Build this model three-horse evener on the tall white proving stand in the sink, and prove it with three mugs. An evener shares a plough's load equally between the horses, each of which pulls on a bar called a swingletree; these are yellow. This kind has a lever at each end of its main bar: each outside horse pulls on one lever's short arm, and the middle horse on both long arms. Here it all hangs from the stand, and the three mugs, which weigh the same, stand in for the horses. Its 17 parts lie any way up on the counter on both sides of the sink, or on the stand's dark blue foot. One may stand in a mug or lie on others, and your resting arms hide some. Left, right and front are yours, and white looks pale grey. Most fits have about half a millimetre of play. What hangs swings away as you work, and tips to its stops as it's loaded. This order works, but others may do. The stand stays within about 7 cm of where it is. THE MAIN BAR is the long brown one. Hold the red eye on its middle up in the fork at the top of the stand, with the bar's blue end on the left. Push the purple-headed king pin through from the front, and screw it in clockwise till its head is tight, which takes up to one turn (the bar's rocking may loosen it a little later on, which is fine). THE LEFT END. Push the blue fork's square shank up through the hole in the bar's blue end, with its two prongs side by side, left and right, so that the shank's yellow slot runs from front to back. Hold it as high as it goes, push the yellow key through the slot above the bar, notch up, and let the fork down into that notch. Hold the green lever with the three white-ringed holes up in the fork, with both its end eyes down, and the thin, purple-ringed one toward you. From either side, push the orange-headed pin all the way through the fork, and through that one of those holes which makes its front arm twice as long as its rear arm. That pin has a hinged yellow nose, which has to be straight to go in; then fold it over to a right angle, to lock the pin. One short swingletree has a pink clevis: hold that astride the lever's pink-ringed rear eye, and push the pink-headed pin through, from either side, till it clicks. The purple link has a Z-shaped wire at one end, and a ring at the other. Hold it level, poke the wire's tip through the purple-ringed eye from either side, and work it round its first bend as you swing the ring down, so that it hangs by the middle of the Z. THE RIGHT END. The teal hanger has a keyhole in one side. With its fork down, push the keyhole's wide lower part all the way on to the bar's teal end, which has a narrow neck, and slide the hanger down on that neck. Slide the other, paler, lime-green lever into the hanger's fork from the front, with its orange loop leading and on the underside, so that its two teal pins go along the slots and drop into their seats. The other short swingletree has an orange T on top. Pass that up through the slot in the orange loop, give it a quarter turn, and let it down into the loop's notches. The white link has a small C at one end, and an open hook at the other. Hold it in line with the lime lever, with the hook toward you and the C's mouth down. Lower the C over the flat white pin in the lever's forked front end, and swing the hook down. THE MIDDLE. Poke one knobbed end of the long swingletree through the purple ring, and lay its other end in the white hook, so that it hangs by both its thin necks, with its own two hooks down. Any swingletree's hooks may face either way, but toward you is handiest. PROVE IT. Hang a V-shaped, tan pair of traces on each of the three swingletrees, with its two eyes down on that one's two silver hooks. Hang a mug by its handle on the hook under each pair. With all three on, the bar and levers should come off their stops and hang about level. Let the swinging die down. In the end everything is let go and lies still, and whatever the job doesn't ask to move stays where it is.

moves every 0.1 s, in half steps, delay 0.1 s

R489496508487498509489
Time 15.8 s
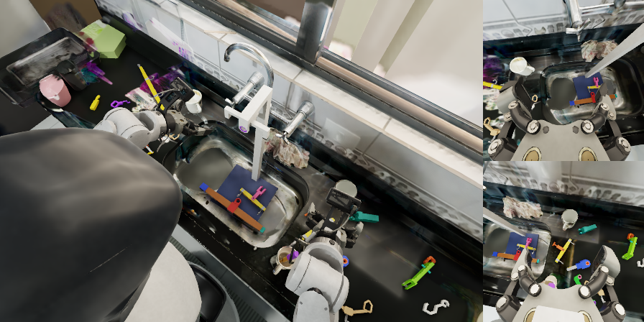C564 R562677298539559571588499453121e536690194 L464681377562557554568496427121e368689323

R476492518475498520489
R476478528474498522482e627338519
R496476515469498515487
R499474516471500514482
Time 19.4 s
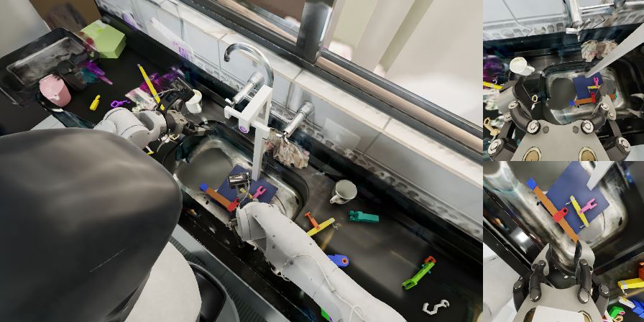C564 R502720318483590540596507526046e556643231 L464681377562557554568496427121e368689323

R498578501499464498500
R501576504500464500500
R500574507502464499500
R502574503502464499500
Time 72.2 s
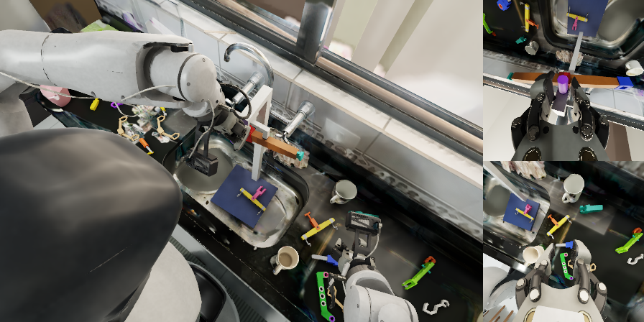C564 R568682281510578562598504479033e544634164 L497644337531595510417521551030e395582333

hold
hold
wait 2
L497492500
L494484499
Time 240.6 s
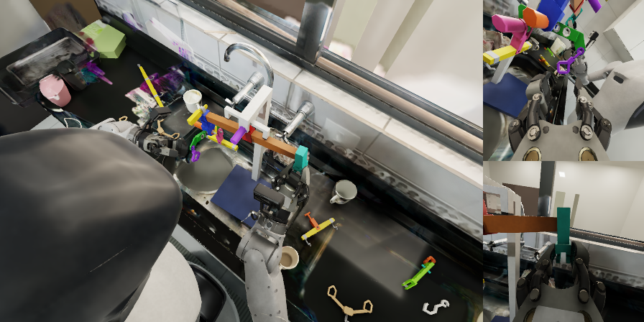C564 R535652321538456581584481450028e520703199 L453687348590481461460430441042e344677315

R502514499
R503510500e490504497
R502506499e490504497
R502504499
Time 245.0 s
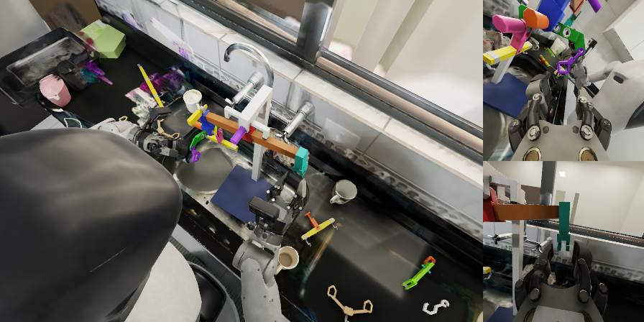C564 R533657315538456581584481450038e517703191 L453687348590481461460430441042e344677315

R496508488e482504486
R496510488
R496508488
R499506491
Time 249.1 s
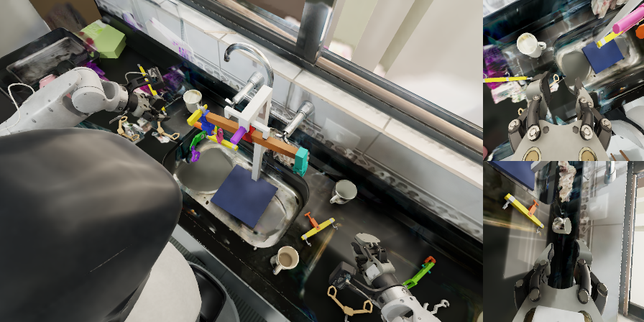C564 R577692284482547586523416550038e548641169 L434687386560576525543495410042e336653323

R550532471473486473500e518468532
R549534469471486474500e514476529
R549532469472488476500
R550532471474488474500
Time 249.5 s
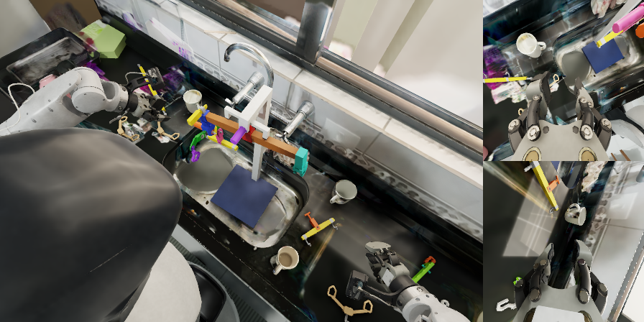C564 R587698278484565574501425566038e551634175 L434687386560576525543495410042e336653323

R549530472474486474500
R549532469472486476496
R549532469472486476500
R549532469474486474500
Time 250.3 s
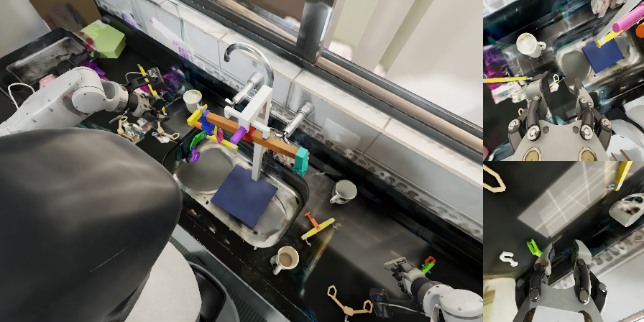C564 R606711266501591542464461585035e556624191 L434687386560576525543495410042e336653323

R549530469474486474500
R545528470475488476500
R537524476479490481500
R530520480482492486500
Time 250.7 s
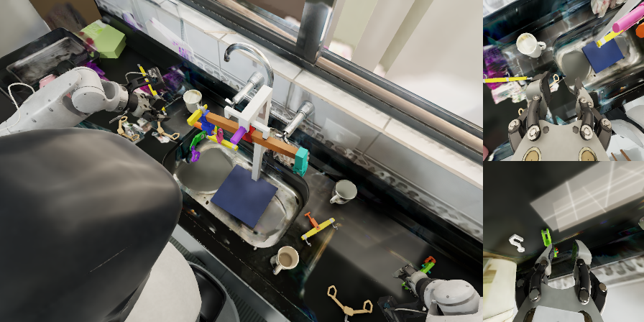C564 R614717260514595527451483586035e557622198 L434687386560576525543495410042e336653323

R519510489490494490500
R516508488491496491500
R516510488491496491500
R517510490491496491500
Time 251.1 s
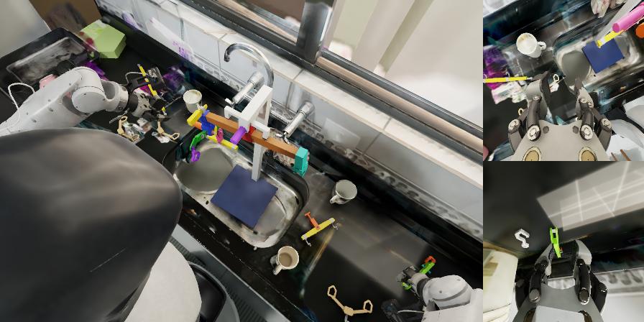C564 R618720258520596520446494584035e557622202 L434687386560576525543495410042e336653323

R515508489493496493500
R515506489494498495500
R513506491494498495500
R513506491495498494500
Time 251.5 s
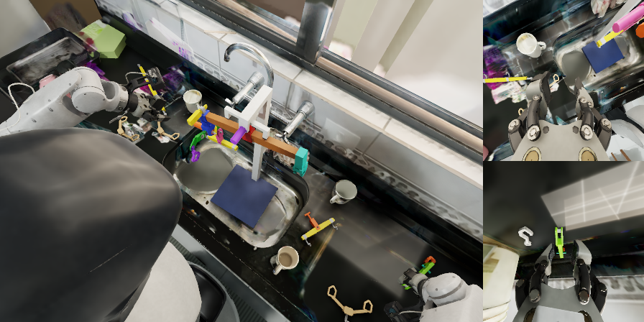C564 R620721257523596516444500583035e557622204 L434687386560576525543495410042e336653323

R511506492495498494500
R507504493495498496500
R504502495
R505500496
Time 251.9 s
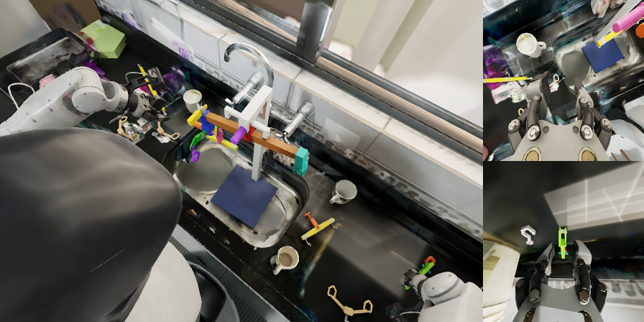C564 R622722256526596514443504582035e558622205 L434687386560576525543495410042e336653323

R505500496
hold
hold
hold
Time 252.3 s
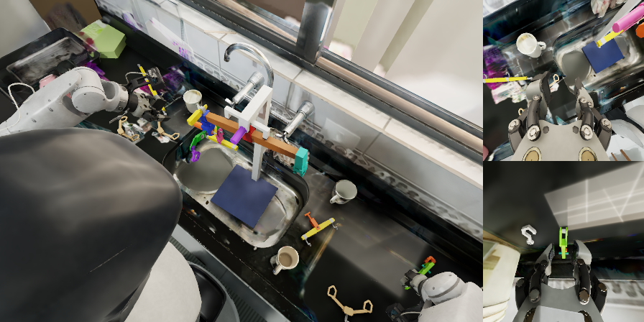C564 R622722255526596513443504582035e558622206 L434687386560576525543495410042e336653323

R506520501
R509540506
R506542505
R505532504
R505518504
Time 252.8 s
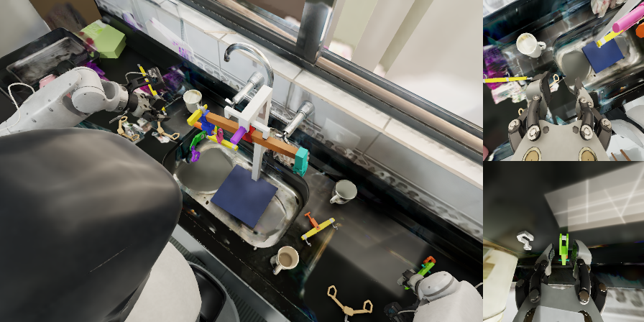C564 R624729256526596513443504582035e558626209 L434687386560576525543495410042e336653323

R502510503
R501504504502500499481
R500502503502500499481
R498500501500500500489
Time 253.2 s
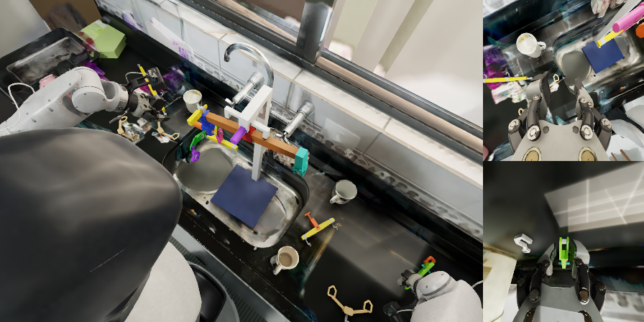C564 R624731256526596513443505582023e559627210 L434687386560576525543495410042e336653323

hold
hold
hold
R502498499500500500483
R500500500500500500482
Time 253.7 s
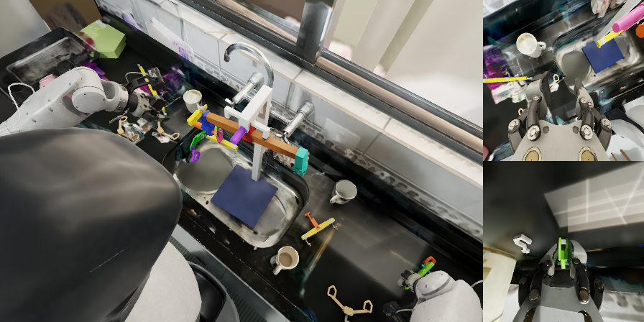C564 R624731257526596513443505582017e559627210 L434687386560576525543495410042e336653323

R501500502500500500484
R500500500500500500484
R500500500500500500484
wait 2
R500480500
R500460500
R503448500
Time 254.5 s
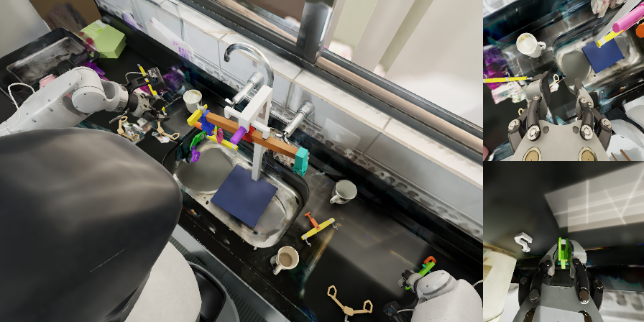C564 R624728257526596513442505582017e558626209 L434687386560576525543495410042e336653323

R502450499
R502470499
R502490499
R499500496
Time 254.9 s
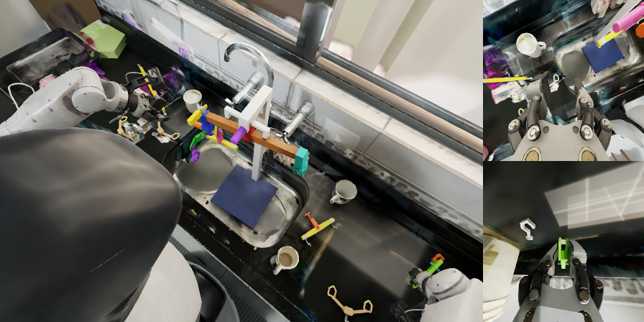C564 R624720257526596513442505582017e557622207 L434687386560576525543495410042e336653323

R499502496
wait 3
R474488509
R449474518499496498490
R437462529502492499490
R461472521502494499490
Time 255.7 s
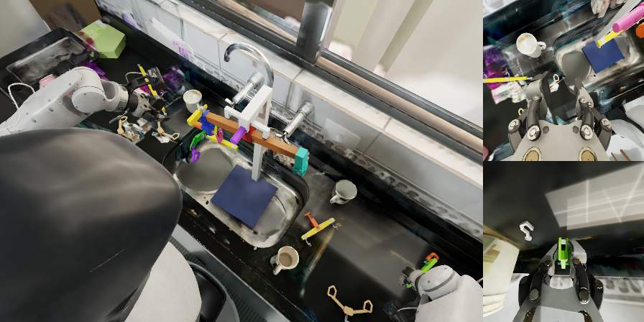C564 R618718258527596512442506581017e556618204 L434687386560576525543495410042e336653323

R461474518502494499490
R450470519499494498490
R437464526499494498490
R461474518
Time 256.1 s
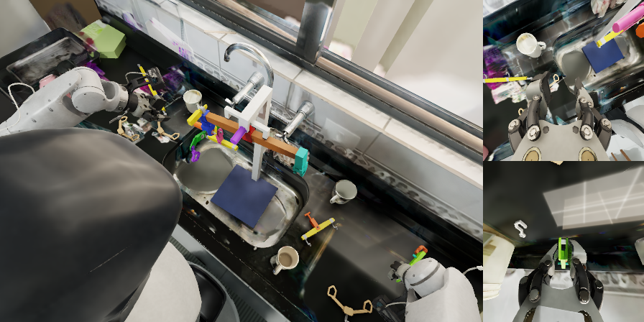C564 R608713261527596512439507579017e554613200 L434687386560576525543495410042e336653323

R461474521500494497490
R451470521500494497490
R437462529499492498490
R461472518499494498490
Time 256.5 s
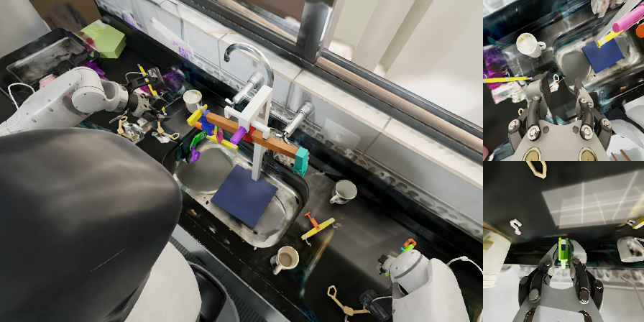C564 R598708265528595513437508577017e552609198 L434687386560576525543495410042e336653323

R460474519499494498490
R448470520499494498490
R436464527499492498490
R460474519
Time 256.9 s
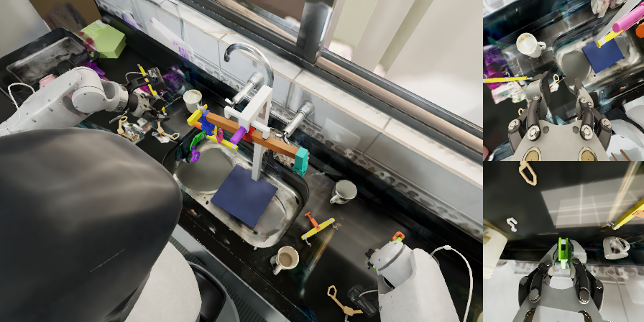C564 R588702268528595512434510574017e550605197 L434687386560576525543495410042e336653323

R460474519500494497490
R448468520499494498490
R437462529499492498490
R460474519500494497490
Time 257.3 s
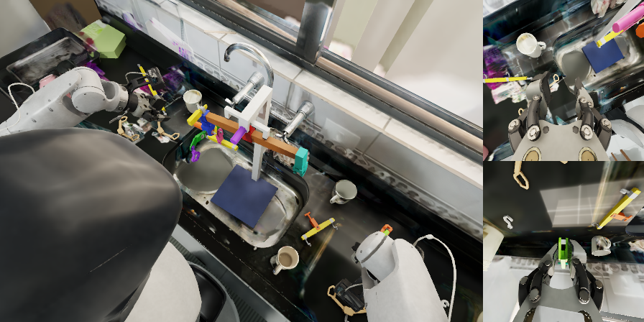C564 R579697272528595512432511572017e547601197 L434687386560576525543495410042e336653323

R459476518500494497490
R448470520499494498490
R436462527499492498490
R461474518499494498490
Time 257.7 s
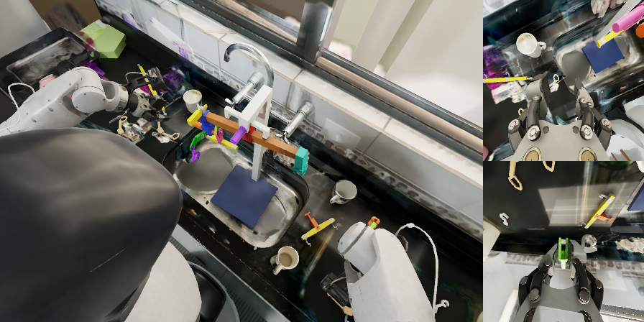C564 R569692275529595513429512570017e545597197 L434687386560576525543495410042e336653323

R460476517499494498490
R448470520498494497490
R436464527499492496490
R459476518500494497490
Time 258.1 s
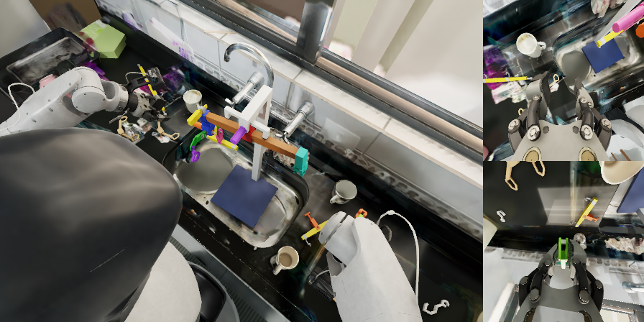C564 R559687279530595512427514567017e542593200 L434687386560576525543495410042e336653323

R459476518499494498490e471466521
R448470520499494498490e463456527
R442464525498492494490
R462476515499494496490
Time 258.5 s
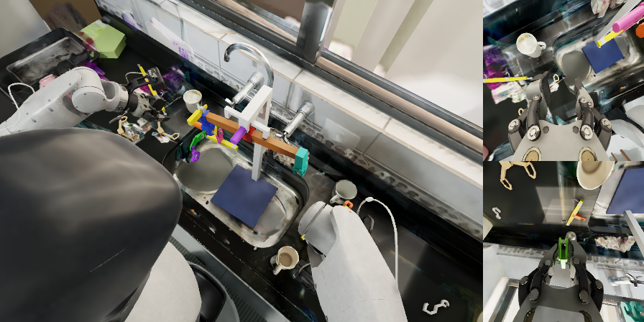C564 R549681282530595513425515565017e537588203 L434687386560576525543495410042e336653323

R460476517499494498490
R447470519499494498490e456464524
R437464526498492497490e445456530
R465476516498494494490
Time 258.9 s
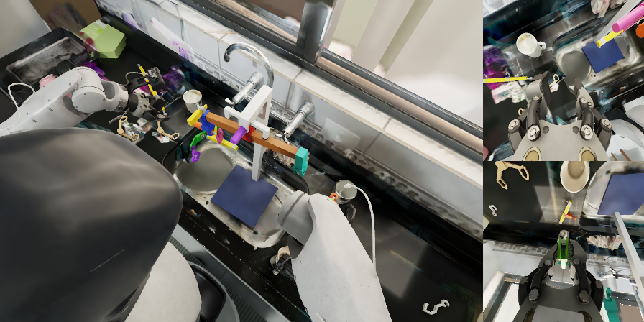C564 R539676285530595513423516562017e532583207 L434687386560576525543495410042e336653323

R463476517499494496490
R448472520499494498490e449468522
R440466523499492498490e436464524
R466474517498496494490
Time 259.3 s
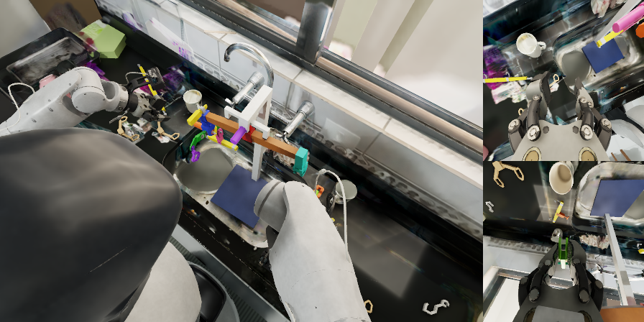C564 R529671288530595513421517558017e524577211 L434687386560576525543495410042e336653323

R469480515499496496490
R468482513
R469482512500496497490e453480510
R477484512e447480509
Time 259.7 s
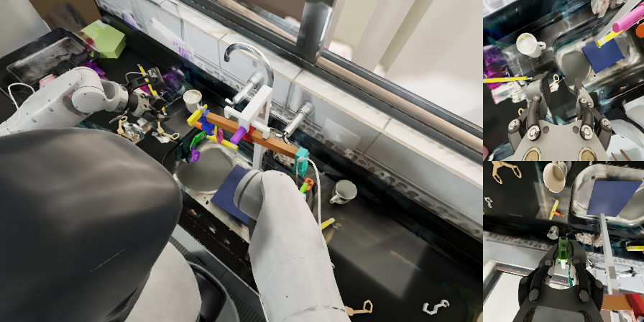C564 R522667291531594513420519556017e518574213 L434687386560576525543495410042e336653323

R487486509
R487490507499498498490
R485492506
R486492508e466490505
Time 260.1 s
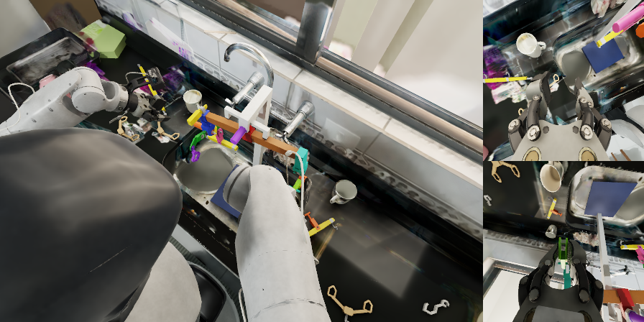C564 R519665292532594513419520555017e511571215 L434687386560576525543495410042e336653323

R487492507e464488504
R494490505500498497490
R494494505
R494496505
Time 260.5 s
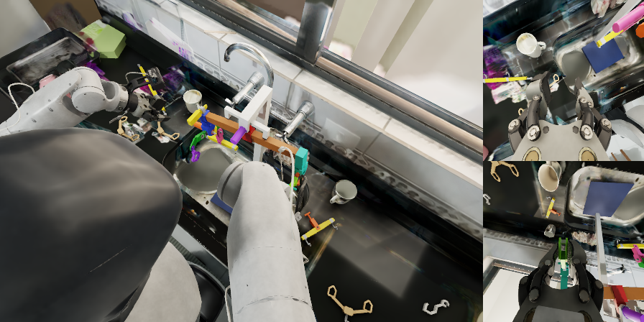C564 R517664293532594513419520555017e507570215 L434687386560576525543495410042e336653323

R497498502e487496502
Re487496502
hold
hold
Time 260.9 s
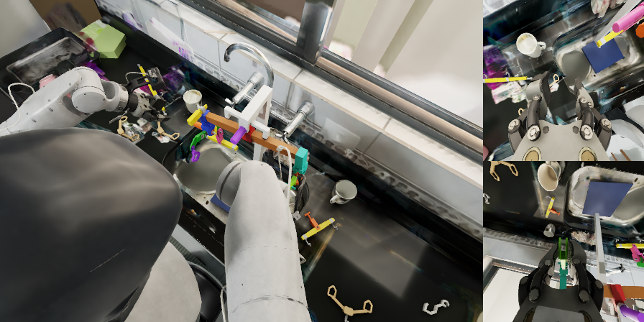C564 R517664293532594513419520554017e505570215 L434687386560576525543495410042e336653323

hold
R505500506
R511500515498500501490
R513500518
R512502516
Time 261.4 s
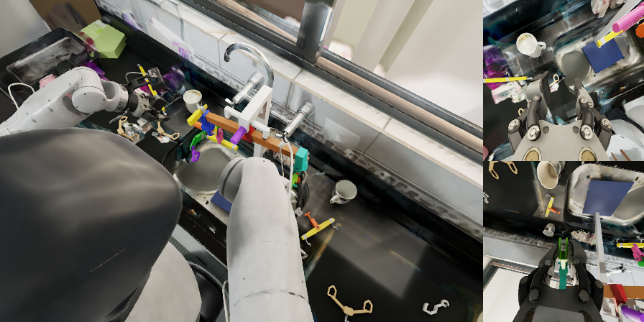C564 R518663295532594513418520554017e505570217 L434687386560576525543495410042e336653323

R507502510
R506502508
R507500510
R507500510
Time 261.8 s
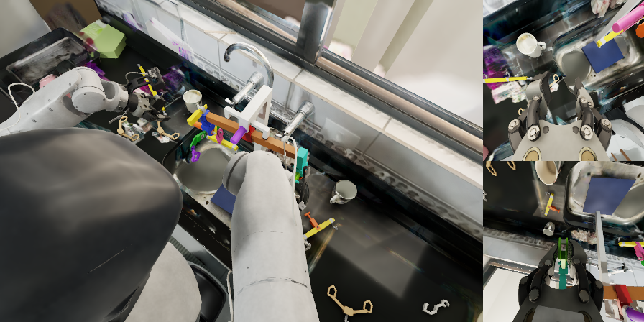C564 R519663298532594513418520554017e506570219 L434687386560576525543495410042e336653323

R507502510
R508502511
R508500511
R505500506
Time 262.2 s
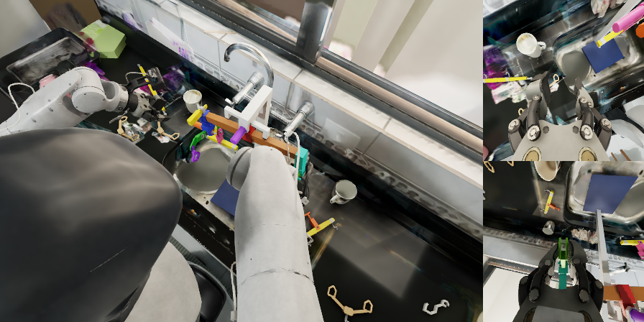C564 R521663300532594513418520554017e506571221 L434687386560576525543495410042e336653323

hold
hold
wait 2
R507502503502500496490
R512504506505498494490
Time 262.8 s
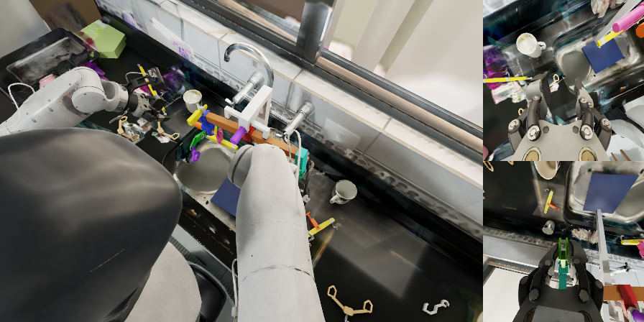C564 R521663301532594513418520554017e506571222 L434687386560576525543495410042e336653323

R512504506
R507502507
R507500510
R507500510
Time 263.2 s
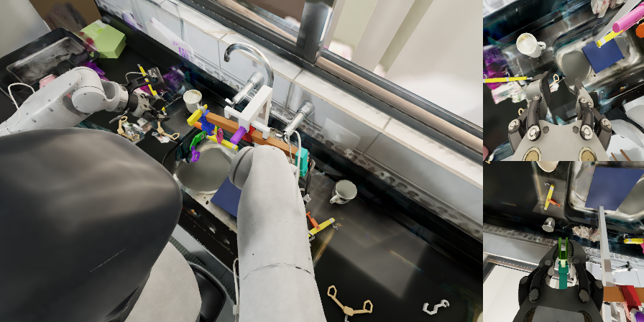C564 R523664302534593515418521554017e507571223 L434687386560576525543495410042e336653323

R507500510
R507500510
R507500510
R507500510
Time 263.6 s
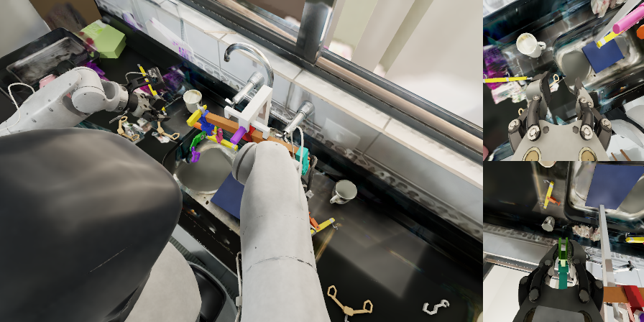C564 R524664304534593515418521554017e507572224 L434687386560576525543495410042e336653323

R508500511
R508500511
R506504505
R503506500
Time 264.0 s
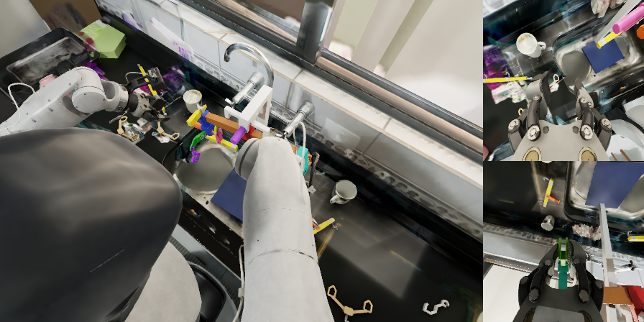C564 R525664306534593515418521554017e507572226 L434687386560576525543495410042e336653323

R503506500
R502506499
R502504499
hold
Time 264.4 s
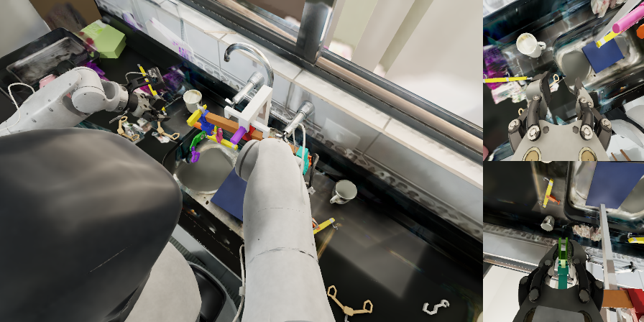C564 R526665306534593515418521554017e508572227 L434687386560576525543495410042e336653323

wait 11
R505498504500500497490
R507496507503500493490
R510496510503500490490
R513494511505498489490
R511494509504498492490
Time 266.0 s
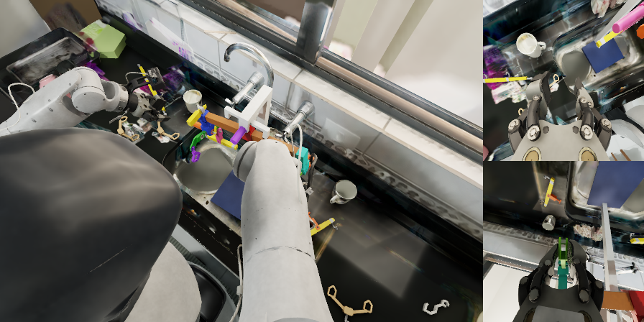C564 R526666306536592515419523554017e507572227 L434687386560576525543495410042e336653323

R509496509504500495490
R507498507
R508500504
R508496504
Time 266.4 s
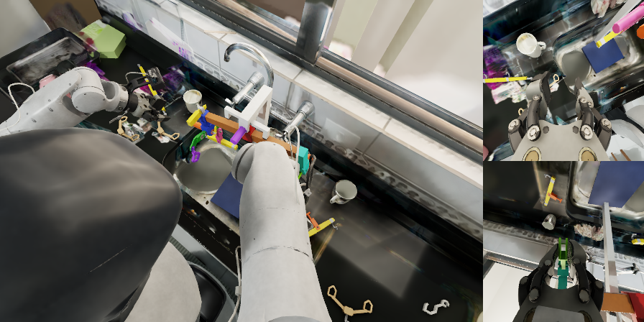C564 R526667306538591516419524554017e507572227 L434687386560576525543495410042e336653323

R506494505
R506494505
R506494505
R506494505
R506494505
R506494505
R506494505
R506494505
R506494505
R506494505
R506494505
R506494505
R505494504494502502490
R502492503485506506490
R502492503481508508490
